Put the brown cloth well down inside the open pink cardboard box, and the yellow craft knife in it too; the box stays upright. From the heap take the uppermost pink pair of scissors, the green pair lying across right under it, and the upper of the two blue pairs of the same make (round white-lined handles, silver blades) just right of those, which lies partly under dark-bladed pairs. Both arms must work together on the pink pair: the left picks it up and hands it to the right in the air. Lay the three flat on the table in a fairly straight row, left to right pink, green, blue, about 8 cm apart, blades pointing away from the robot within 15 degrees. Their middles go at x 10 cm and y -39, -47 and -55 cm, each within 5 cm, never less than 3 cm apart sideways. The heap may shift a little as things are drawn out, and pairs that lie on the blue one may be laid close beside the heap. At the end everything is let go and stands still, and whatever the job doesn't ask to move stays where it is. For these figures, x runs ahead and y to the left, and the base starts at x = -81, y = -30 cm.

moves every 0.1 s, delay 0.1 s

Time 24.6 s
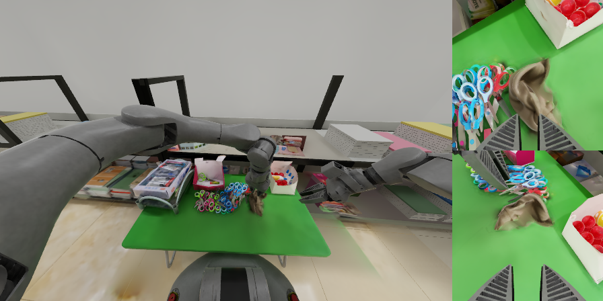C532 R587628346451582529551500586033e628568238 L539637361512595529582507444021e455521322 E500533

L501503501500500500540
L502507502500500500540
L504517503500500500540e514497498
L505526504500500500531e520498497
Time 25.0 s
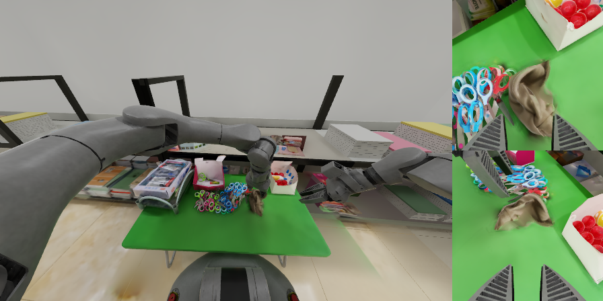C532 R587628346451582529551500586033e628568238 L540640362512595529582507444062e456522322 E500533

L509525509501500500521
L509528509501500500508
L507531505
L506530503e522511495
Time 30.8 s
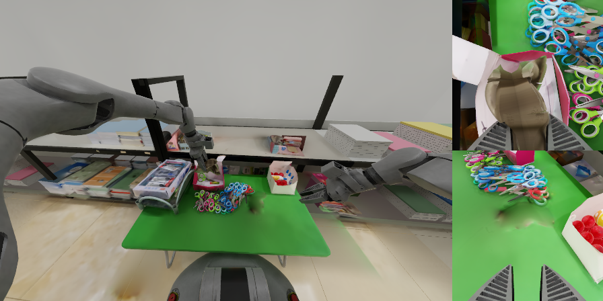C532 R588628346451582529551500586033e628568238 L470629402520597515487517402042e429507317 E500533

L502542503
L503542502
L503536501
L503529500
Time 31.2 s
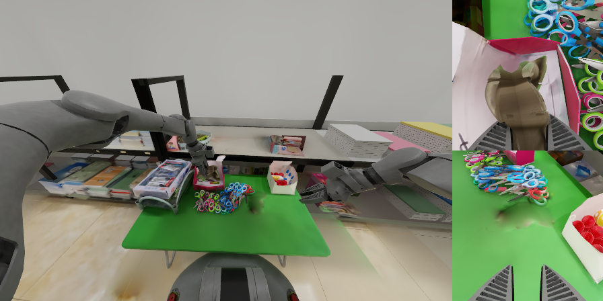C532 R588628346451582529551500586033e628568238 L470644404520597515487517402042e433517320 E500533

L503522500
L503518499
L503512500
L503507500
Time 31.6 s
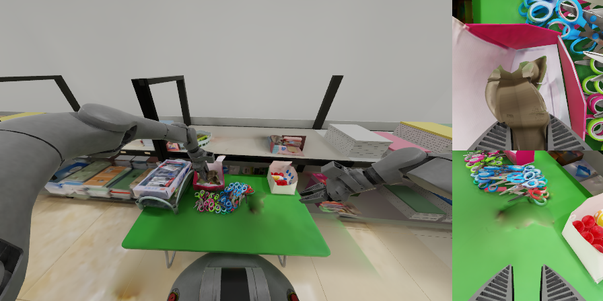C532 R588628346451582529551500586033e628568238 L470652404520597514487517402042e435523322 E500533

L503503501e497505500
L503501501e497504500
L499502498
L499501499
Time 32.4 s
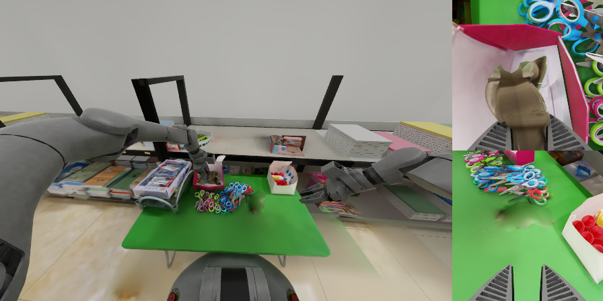C532 R588628346451582529551500586033e628568238 L471654404520597515487518402042e435524322 E500533

L500500500500500500530
L500500500500500500507
hold
hold
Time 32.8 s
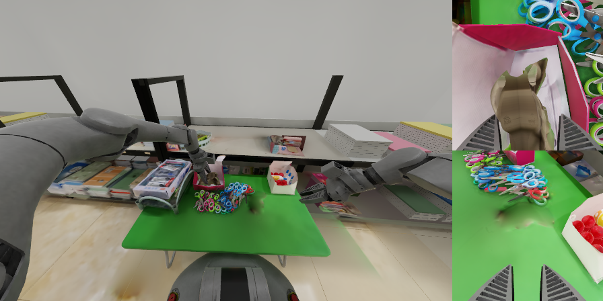C532 R588628346451582529551500586033e628568238 L471654404520597515487518402072e435524322 E500533

hold
R497499501500499499500 L500494500
R495499501500497499500 L500487500
R489498501500494498500 L500471500
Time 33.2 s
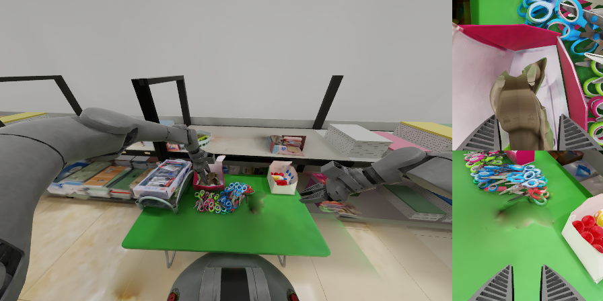C532 R587628347452583529550499587033e628568239 L471653404520597515487517402072e434523321 E500533

R484496502500491497500 L500459500
R478493504500488496500e508475523 L500455498500497498500
R474491506500485495500 L500458495500494497500
R474490508500483493500 L500473484499487492500
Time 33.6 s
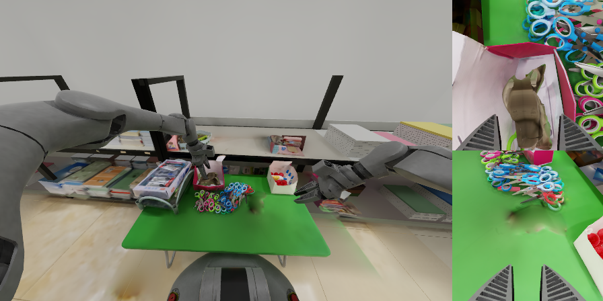C532 R579628346451585520538500593033e630562245 L471639402520597514489517402072e428515319 E500533

R475485512502483492500e500489540 L501485476499481488500e451491477
R472476519504482493500 L497498467498476486500e441503471
R465473521504480493500e484521551 L496507461497473484500
R459472522504478494500e485505556 L495512457496472483500
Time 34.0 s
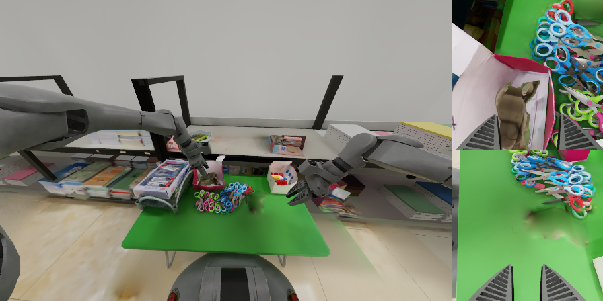C532 R571630345456590507517501598033e630557257 L472633392532592520519515403072e411511310 E500533

R456472522504478494500e488485556 L496511458497472483500
R461472522505478493500e490469554 L496511458497471483500
R464472522505478492500e488461554 L496511457496472483500
R467472521505480493500e487460550 L496511458497472483500
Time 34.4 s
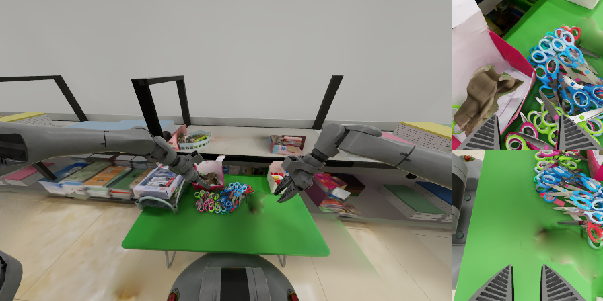C532 R558628346461592496494502600033e626556274 L472637377544584532557501418072e392518294 E500533

R471473521505481493500e485461546 L498509460497472483500
R477474521505485495500e486467536 L499509463497475484500
R482478518505490497500 L499507470498478486500
R488489508502494499500 L499504479499484490500
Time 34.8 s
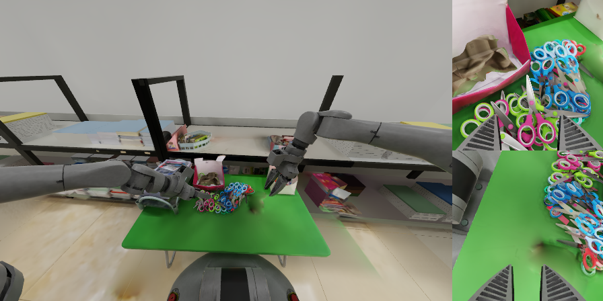C532 R548622351470595491473500596033e622545288 L471643360547576544580483443072e381526276 E500533

R493496502500496499500 L501488500502489493500
R497498501e498490505 L501479517505494497500
R498498500e500492502 L500485514504498499500
R498496502 L501494505
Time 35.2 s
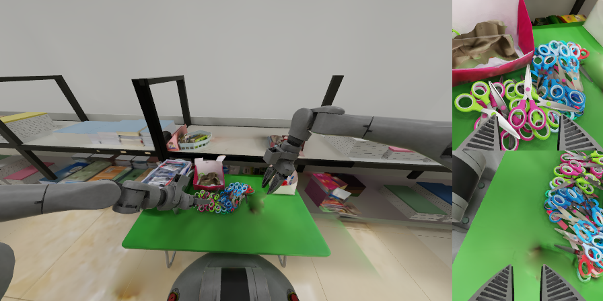C532 R546621352472595490469501595033e620542291 L471643356547573549585477453072e380525272 E500533

R498498501 L500497503
L500498503
L501498502
hold
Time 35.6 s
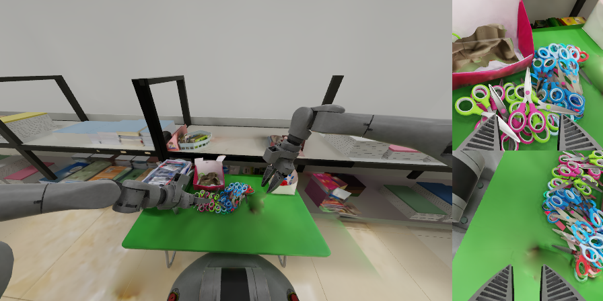C532 R546620352472595491469500595033e620541292 L471642357547573550585477453072e380525272 E500533

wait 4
L501504501
L502507502
L505516503501500500500
L508523505503500501500
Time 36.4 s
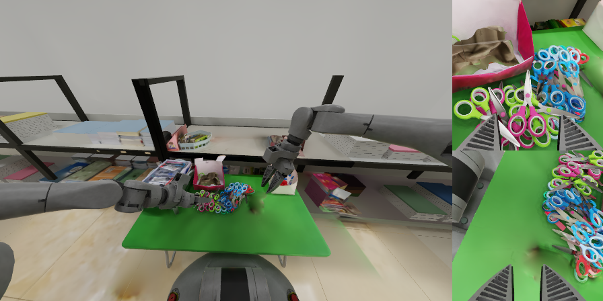C532 R546620352472595490469500595033e620541292 L472643358547572551585477453072e381525275 E500533

L510527505503501501500e517503539
L511527504502501501500e519506539
L508521504
L506518499
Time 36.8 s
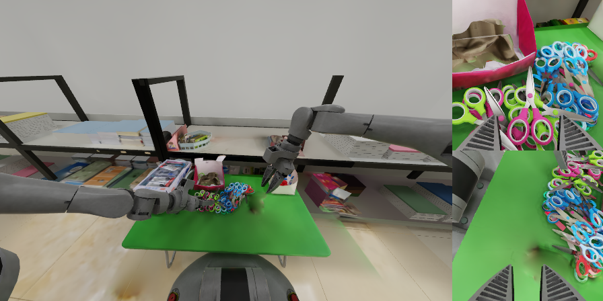C532 R546620352472595490469500595033e620541292 L475652361547570554585480452072e386527287 E500533

L503514497
L502509498
L500506498
L498505497
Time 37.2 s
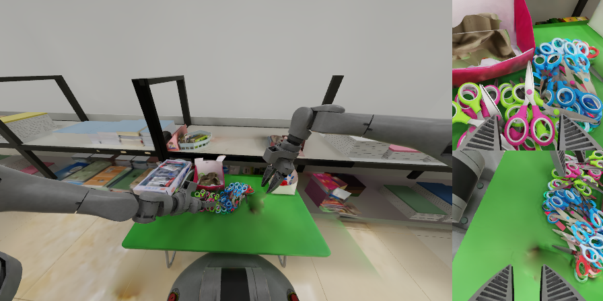C532 R546620352472595490469500595033e620541292 L477655362547569554585480452072e389529291 E500533

L498505496
L498505496e503499504
L498505496
L498505497
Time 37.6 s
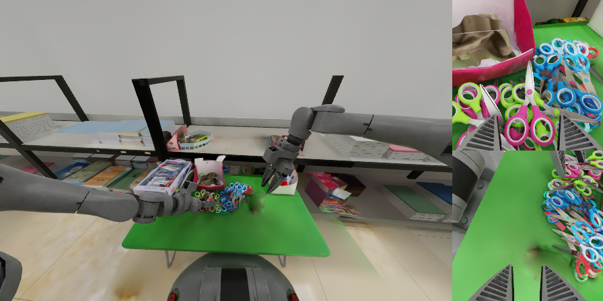C533 R544623356472595490467500594033e620544297 L476658365546569555586480453072e389532293 E500533

L498505497
L498505496
L498505496
L498505496499500500495
L498504496499500500495
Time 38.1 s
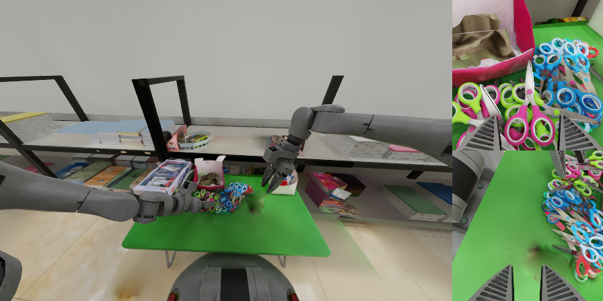C533 R544623356472595490467500594033e620544297 L476658365546569555586480453072e389532294 E500533

L498505496499500500490
L499505495499501500490
L499504496499500500490
L499503496499500501490
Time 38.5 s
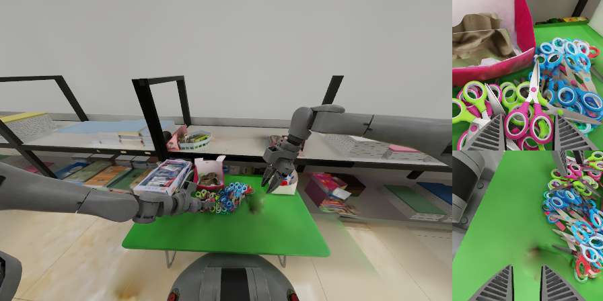C533 R544623356472595490467500594033e620544297 L476658365547569555586480453059e389532294 E500533

L499503496499500501495
L499504496499500500490
L499503497499500500495
L499503497499500500495
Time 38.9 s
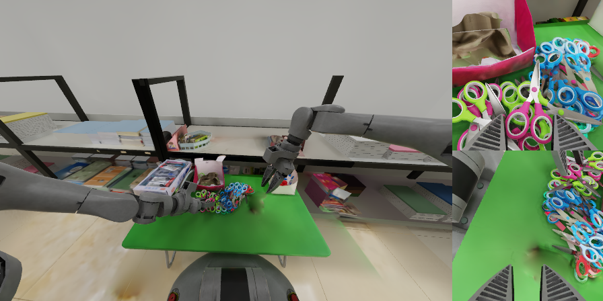C533 R544623356472595490467500594033e620544297 L476659365546569555586480453057e389532294 E500533

R498500500 L497499496499500500495
R495501500500499500500 L496495495499500500505
R488502500500497499500 L498480493500505503500
R483503501501496499500e491488513 L502466493501509505500
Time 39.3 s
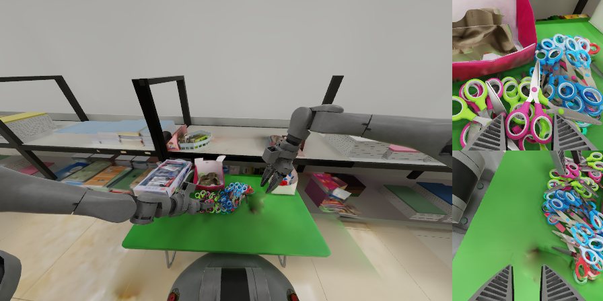C533 R543623356472595490466500594033e619544298 L474658362546571553586480453056e388530291 E500533

R476505502501494498500e487485518 L508453497503512506500
R470499508502492499500 L512450497503515507500
R465501505502491499500 L525456496503516508500
R465505502501491498500 L535464495503516508500
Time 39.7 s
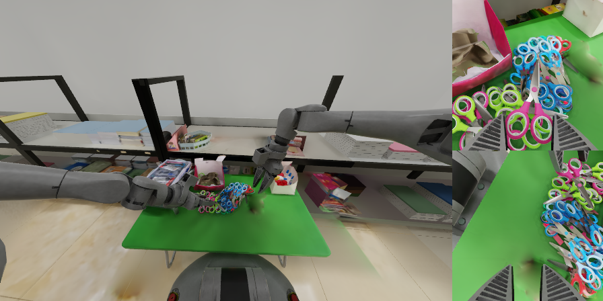C533 R533625357474596489458500591033e613540305 L478644357548575545578487438056e386520286 E500533

R469506501501492498500e476488522 L548476490502517508500
R474506502501493498500e478485518 L554485487502517509500
R478498505502494499500 L551492485501515508500
R482499503501495499500 L544496485500513507500e536487531
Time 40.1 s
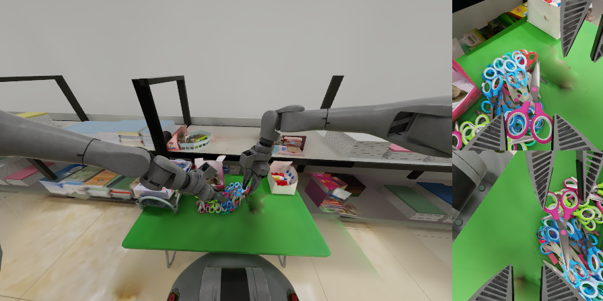C533 R522627357478597487449500586033e605537312 L497633355549579537564497423057e396508297 E500533

R489502501500497499500 L529498490500509505500e524494520
R493502500e492487505 L517501493500506504500
R497501499e496487503 L507501497500503502500
R498495504 L503499500
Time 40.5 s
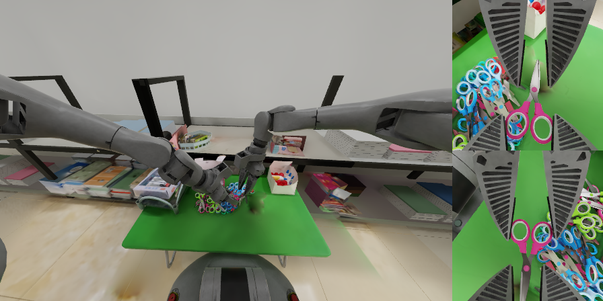C533 R518628357479597486446501584033e601535315 L507632351548582532554501416057e406504305 E500533

R499498502
hold
hold
R500503498501502501500
R501505497502506502500
